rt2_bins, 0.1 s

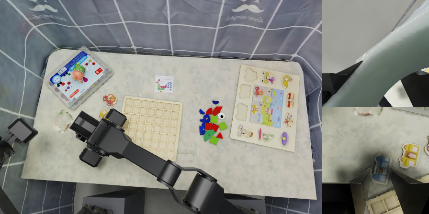R 270 246 31, 21 36 -91, 87 -49 0, 34. L 209 465 167, 23 26 -94, 75 -67 0, 60. Camera 123 18 851, 30 3 -95, 1 -100 -3

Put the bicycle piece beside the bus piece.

0 128 128 133 128 128 128 153 128 128 128 128 128 128 77
